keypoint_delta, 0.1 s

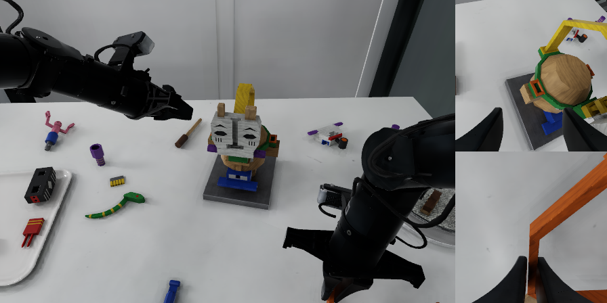R 138 419 203, -14 98 -13, 95 10 -29, 6. L -95 293 455, 62 63 47, 76 -32 -57, 49. Camera 470, -1 65 76, 100 1 0

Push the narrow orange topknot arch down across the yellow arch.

R509478499477493530463498528 L500500500503499498496502503
